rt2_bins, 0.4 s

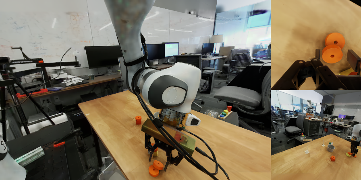R 428 -126 23, -26 8 -96, -41 89 19, 54. Camera 205 -357 403, 51 80 -31, 83 -55 -6

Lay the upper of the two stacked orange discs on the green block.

0 128 127 128 128 128 128 100
